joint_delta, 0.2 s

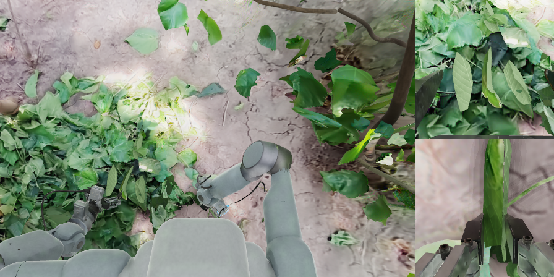R joints 11 91 -120 81 -45 15 -28, 295 -27 32, 0 0 -100, -68 73 0, 21. L joints 42 7 59 -117 -69 -22 -16, 320 372 263, 72 -19 -66, -26 -97 0, 101. Camera 40 -5 1561, 36 0 -93, 2 -100 1

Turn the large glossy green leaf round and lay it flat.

R461479536471456524484479 L500500500500500500500501
